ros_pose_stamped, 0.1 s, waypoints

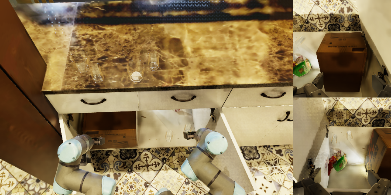R 376 -259 -166, 49 -2 -87, 1 100 -2, 87. L 370 256 -174, 49 -2 -87, 2 100 -1, 88. Camera -41 -1 860, 52 -2 -85, -4 -100 -1
right_pose: {position: {x: 0.3757, y: -0.2594, z: -0.1662}, orientation: {x: 0.001, y: 0.967, z: -0.009, w: 0.256}}
right_gripper: {position: 0.0870}
left_pose: {position: {x: 0.3700, y: 0.2561, z: -0.1743}, orientation: {x: 0.011, y: 0.967, z: -0.006, w: 0.253}}
left_gripper: {position: 0.0876}

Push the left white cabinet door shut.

right_pose: {position: {x: 0.3776, y: -0.2562, z: -0.1630}, orientation: {x: 0.001, y: 0.967, z: -0.009, w: 0.256}}
left_pose: {position: {x: 0.3668, y: 0.2596, z: -0.1746}, orientation: {x: 0.000, y: 0.969, z: -0.003, w: 0.246}}
left_gripper: {position: 0.0586}
